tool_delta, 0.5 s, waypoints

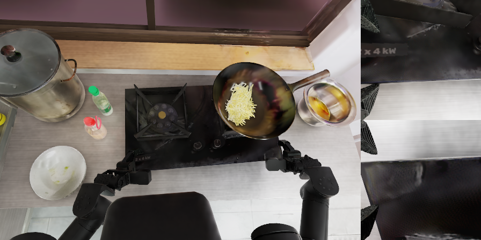R 561 991 196, 12 92 38, -10 -37 92, 82. L -89 974 145, 39 83 41, 10 40 -91, 85. Camera 1076, 7 94 34, 100 -8 0

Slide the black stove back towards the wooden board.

R514547496491502500498 L495465496507500501495
